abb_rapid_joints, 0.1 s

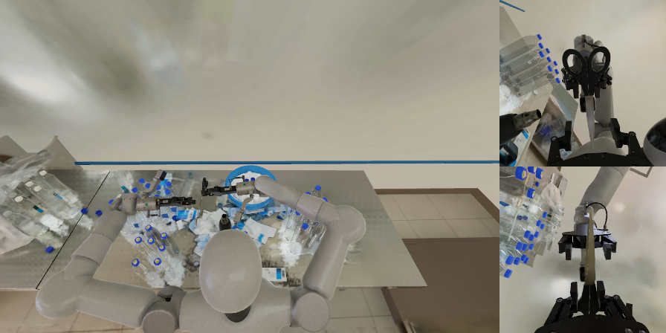R joints 119 30 -115 -88 -11 -36 -25, 407 144 396, -8 99 -9, -41 5 91, 24. L joints 41 108 -36 -89 -125 60 -71, 376 206 384, 3 -100 5, -38 4 92, 50. Camera -119 -23 1115, 69 -3 -72, -2 -100 2
T_ROB_R: MoveAbsJ [119.0,29.6,-115.0,-87.9,-11.2,-36.0,-25.3], vmax, fine, tool0;
T_ROB_R: g_MoveTo 23.8;
T_ROB_L: MoveAbsJ [41.3,107.7,-36.5,-89.0,-124.6,59.6,-70.8], vmax, fine, tool0;
T_ROB_L: g_MoveTo 49.5;

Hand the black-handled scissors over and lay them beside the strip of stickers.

T_ROB_R: g_MoveTo 0.0;
T_ROB_L: MoveAbsJ [41.0,108.3,-36.3,-90.4,-127.3,58.7,-68.4], vmax, fine, tool0;
T_ROB_L: g_MoveTo 50.4;
